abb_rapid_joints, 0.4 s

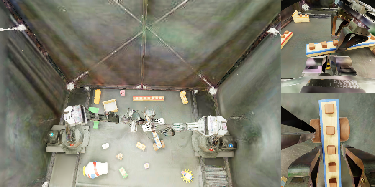R joints -6 11 22 -28 50 79, 115 -70 65, 38 12 -92, 37 -93 3, 31. L joints 19 19 37 22 -30 -15, 131 -24 63, 11 -87 -47, -99 -13 1, 0. Camera -219 11 1244, 44 0 -90, 3 -100 2
T_ROB_R: MoveAbsJ [-6.2,11.3,21.6,-28.2,49.6,79.1], vmax, fine, tool0;
T_ROB_R: g_MoveTo 30.9;
T_ROB_L: MoveAbsJ [19.1,18.8,37.2,22.5,-29.6,-14.8], vmax, fine, tool0;
T_ROB_L: g_MoveTo 0.0;

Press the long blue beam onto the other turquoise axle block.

T_ROB_R: MoveAbsJ [-6.5,11.3,21.5,-28.2,49.4,78.9], vmax, fine, tool0;
T_ROB_R: g_MoveTo 0.0;
T_ROB_L: MoveAbsJ [19.3,18.9,37.2,23.3,-29.6,-15.4], vmax, fine, tool0;
